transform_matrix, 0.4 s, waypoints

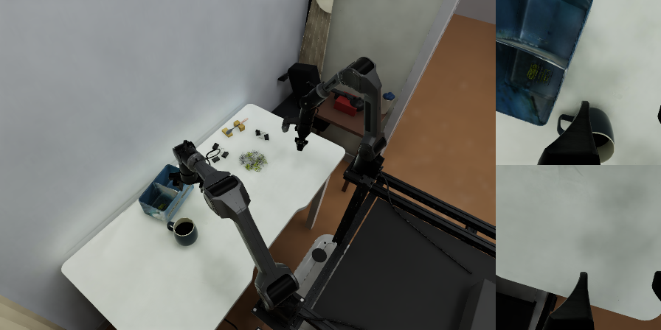R 282 -332 123, -1 4 -100, 34 -94 -4, 69. L 476 149 160, 7 -4 -100, -83 -55 -4, 69. Camera -98 575 1120, 38 -51 -77, -80 -60 0
right matrix: 0.940 0.341 -0.007 0.282 0.341 -0.939 0.037 -0.332 0.006 -0.038 -0.999 0.123; gripper: 0.069
left matrix: 0.549 -0.833 0.070 0.476 -0.833 -0.552 -0.038 0.149 0.070 -0.037 -0.997 0.160; gripper: 0.069

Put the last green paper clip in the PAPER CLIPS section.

right matrix: 0.940 0.340 -0.007 0.282 0.341 -0.939 0.039 -0.332 0.006 -0.039 -0.999 0.123; gripper: 0.070
left matrix: 0.583 -0.811 0.046 0.453 -0.811 -0.585 -0.019 0.138 0.043 -0.026 -0.999 0.170; gripper: 0.070
